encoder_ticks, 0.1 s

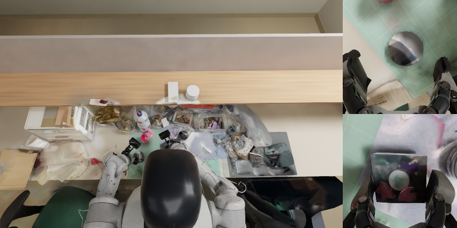R joints -65 -74 42 -99 -72 22 75, 384 -22 27, 38 20 -90, 48 -88 1, 83. L joints 101 -70 -85 -126 67 -20 -75, 313 206 79, 38 -26 -89, -59 -81 -1, 102. Camera 66 -11 1343, 39 -1 -92, -2 -100 1
1303,1211,2521,916,1229,2294,2897,83,3202,1251,1077,615,2812,1816,1192,102

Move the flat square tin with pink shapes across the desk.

1305,1211,2522,916,1230,2295,2897,62,3194,1266,1098,629,2810,1828,1202,101
